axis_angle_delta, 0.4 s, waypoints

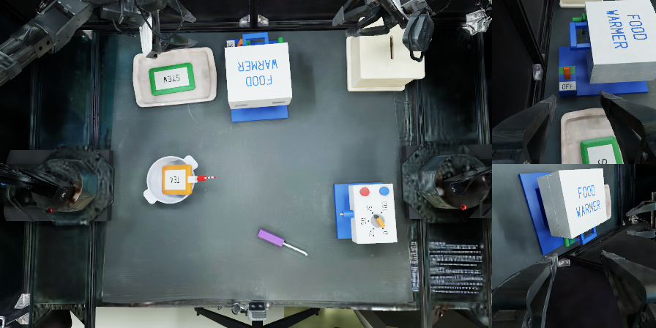R 302 -176 248, -22 72 -66, 10 69 72, 45. L 338 141 175, 5 -82 -57, -100 -6 1, 45. Camera -9 5 871, 7 2 -100, -1 -100 -2

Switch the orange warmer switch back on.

done
